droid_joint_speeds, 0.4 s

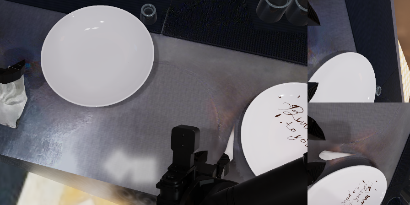R joints -130 -19 124 -153 -164 -34 -89, 315 -113 82, 56 -37 -75, -4 -91 41, 39. L joints -6 45 33 -127 14 80 -56, 471 437 112, 75 -32 -58, -38 -92 1, 94. Camera 154 0 872, 32 7 -94, 21 -98 0

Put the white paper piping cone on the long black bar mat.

[-0.07, 0.19, 0.13, -0.06, -0.02, -0.22, 0.04, 0.59, 0.00, 0.00, 0.00, 0.00, 0.00, 0.00, 0.00, 0.00]
